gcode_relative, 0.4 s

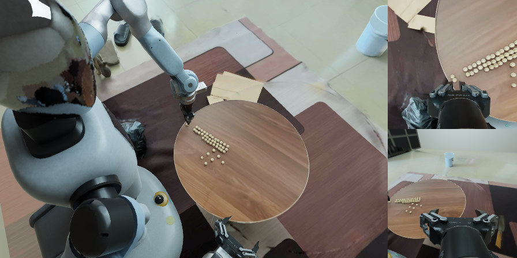R 307 -323 266, 79 23 -57, 27 -96 -1, 104. L 420 237 33, 0 0 -100, -9 -100 0, 19. Camera 83 -387 1152, 26 44 -86, 86 -51 0

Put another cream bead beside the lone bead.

T2 G91 G1 X0.3 Y0.7 Z-2.5 A0.0 B0.0 C0.0 S19.5
